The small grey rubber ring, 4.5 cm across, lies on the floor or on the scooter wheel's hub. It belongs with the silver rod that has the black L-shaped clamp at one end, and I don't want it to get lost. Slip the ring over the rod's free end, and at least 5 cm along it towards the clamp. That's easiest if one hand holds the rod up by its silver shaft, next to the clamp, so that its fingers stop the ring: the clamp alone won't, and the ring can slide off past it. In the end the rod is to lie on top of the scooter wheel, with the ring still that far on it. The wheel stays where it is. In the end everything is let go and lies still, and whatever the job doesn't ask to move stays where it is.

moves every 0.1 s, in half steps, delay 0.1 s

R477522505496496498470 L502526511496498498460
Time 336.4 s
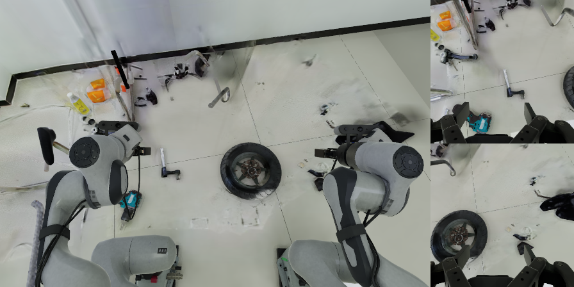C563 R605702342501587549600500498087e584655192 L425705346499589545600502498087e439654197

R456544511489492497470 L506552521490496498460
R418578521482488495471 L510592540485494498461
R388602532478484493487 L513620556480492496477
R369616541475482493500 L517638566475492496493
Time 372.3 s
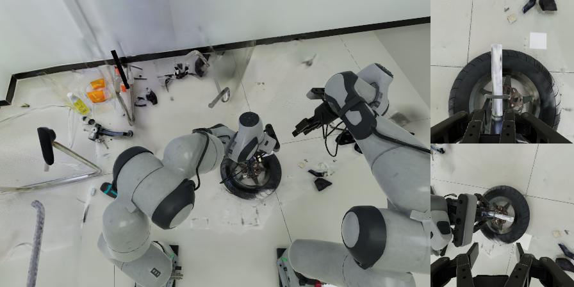C563 R588715368457590492582543537064e592628259 L553767365518598501523497403023e466642293

R524506500498498491500 L537598540500500524490
R514508501498498491500 L521586538505498512490
R513510502498498491500 L509570533505498506490
R513510502496498493500 L506544530508498503490
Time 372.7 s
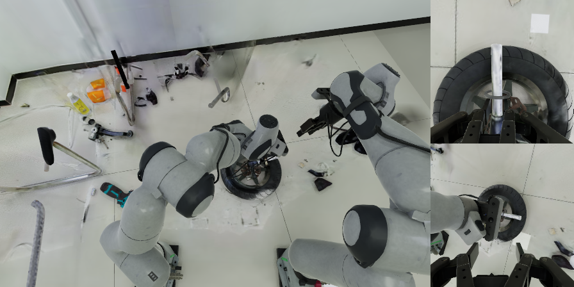C563 R590715368458590492583542537064e592628259 L556783367508600497524495403023e476651300

R513510502496498493500 L510524529510500502490
R508508503497498494500 L512512527511500500490
R504508504 L512508525511500500490
R500506506 L513508523511500500490
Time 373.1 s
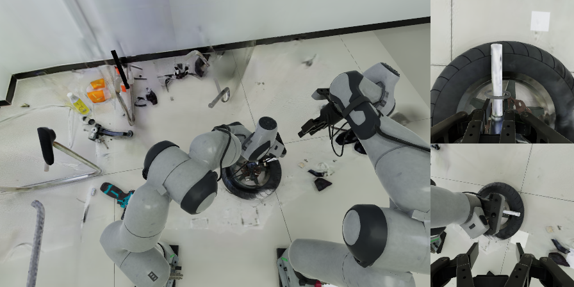C563 R591715367460591491583540538064e592628260 L556785367507600497524495403023e477653302

R498504504 L513508523510500499490
R497502503 L513508523510500499490
L513508523510500499490
L513508523510500499524
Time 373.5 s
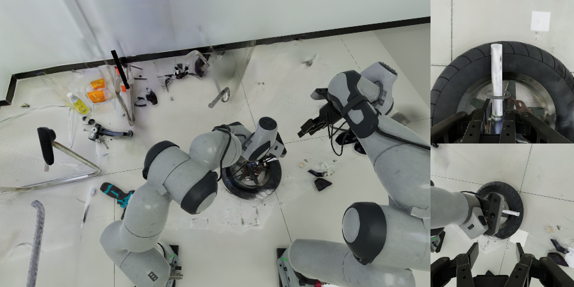C563 R591716368460591490583540539064e593628261 L556785367507600497524496403023e477653302

L513508523510500499524
L510508520508500500524
L507508513506500500518
L503510503501500501505
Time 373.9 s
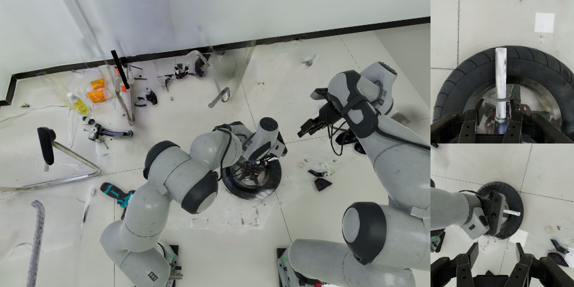C563 R591716368460591490583540538064e593628261 L558785371508600502524500403047e478654302

L500508497
L499504496
L499500496
L499498496
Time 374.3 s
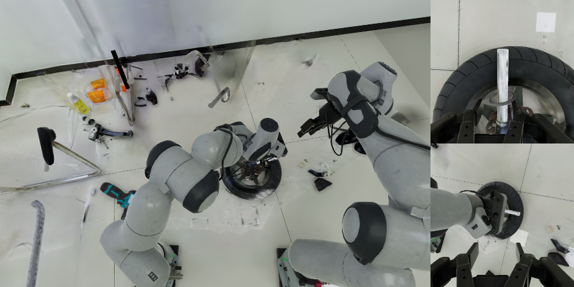C563 R591716368460591490583540538064e593628261 L558786371507600502524500403047e478655303

L497496497
L497496497
L497496497
L497472497
L497446497
L489404494
L476366489
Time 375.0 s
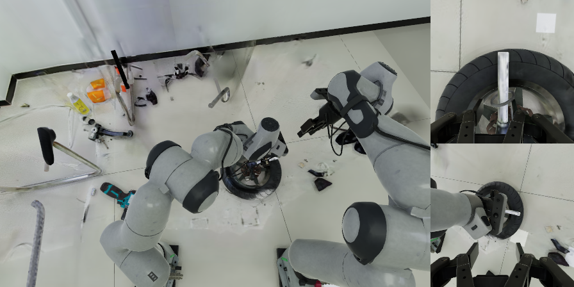C563 R591716368460591490583540538064e593628261 L559780371508600503524501403047e476651300

L441352481
L411352471
L416398468
L434444463
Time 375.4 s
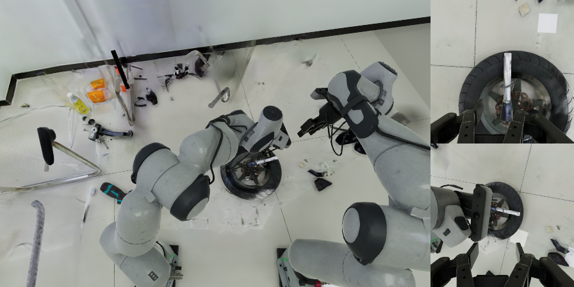C563 R591716368460591491583540538064e593628261 L552760372507600505525503403047e470644295

L459482464493504498500
L479502468492504497500
L487506474492504497500
L490502480493504495500
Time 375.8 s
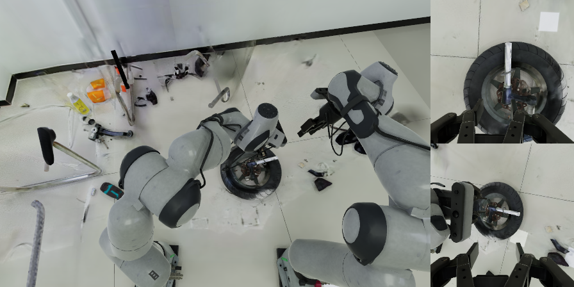C563 R591716368460591491583540538064e592628260 L549760370506600504525502403047e467641292

L491498484494504497500
L493494490
L496490493
L497492494
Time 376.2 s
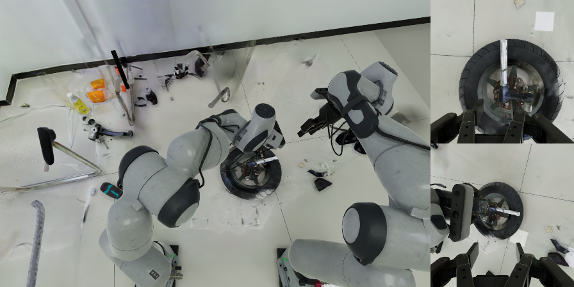C563 R591716368460591491583540538064e592628260 L548760368507600501524500403047e466640292

L499494496
hold
hold
hold
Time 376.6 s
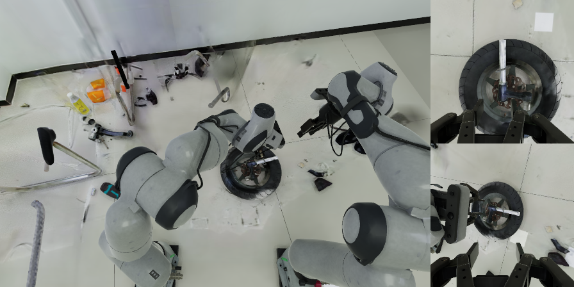C563 R591716368460591491583540538064e592628260 L548759368507600501523500403047e465640291

L501504501
L501502501
L503502503
L503502503
L503502503
L503502503
L503502503
L503502503
L503502503
L503502503
L503502503
L503502503
L503502503
L503502503
L503502503
L503502503
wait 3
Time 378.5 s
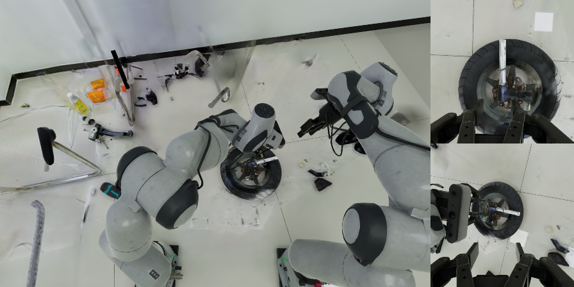C563 R591716368460591491583540538064e592628260 L548759368507600501523499403047e466640291

hold
hold
hold
hold
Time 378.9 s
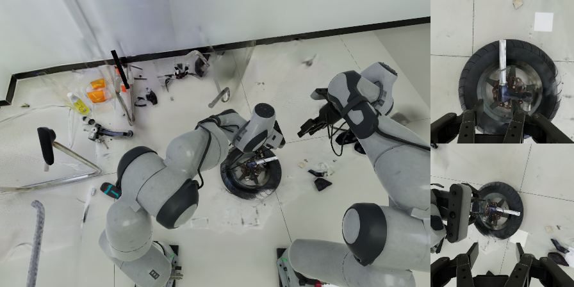C563 R591716368460591491583540538064e592628260 L548759368507600501523499403047e466640291

done
